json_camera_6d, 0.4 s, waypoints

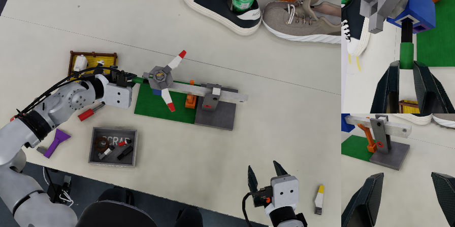R 206 121 796, -19 -77 61, 98 -18 7, 54. L -95 -85 899, 70 -26 66, -12 88 46, 14. Camera 947, 0 -29 -96
{"right": {"position": [0.206, 0.121, 0.796], "rotation": [-0.059, -0.614, -0.787, 0.980, -0.185, 0.070], "gripper": 0.054}, "left": {"position": [-0.095, -0.085, 0.899], "rotation": [0.700, 0.406, -0.588, -0.119, 0.877, 0.465], "gripper": 0.014}}

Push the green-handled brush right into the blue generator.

{"right": {"position": [0.205, 0.121, 0.796], "rotation": [-0.059, -0.613, -0.788, 0.980, -0.185, 0.071], "gripper": 0.054}, "left": {"position": [-0.083, -0.083, 0.898], "rotation": [0.698, 0.407, -0.588, -0.119, 0.877, 0.466], "gripper": 0.000}}
